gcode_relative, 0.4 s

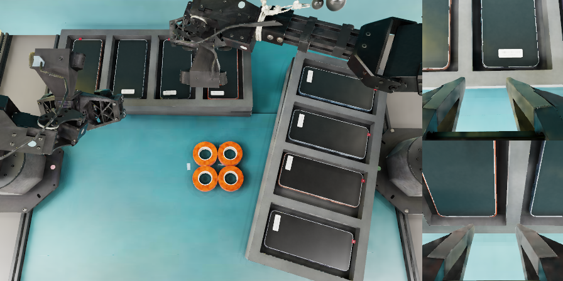R 278 18 117, 33 -1 -94, 1 100 -1, 36. L 138 251 131, 69 -5 -72, -2 -100 4, 35. Camera -136 5 694, 29 1 -96, 0 -100 -1

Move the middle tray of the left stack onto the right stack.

T1 G91 G1 X12.0 Y10.9 Z-2.7 A0.2 B-0.3 C1.6 S36.5
T2 G91 G1 X-0.6 Y10.1 Z-2.9 A-0.2 B0.2 C1.6 S37.1
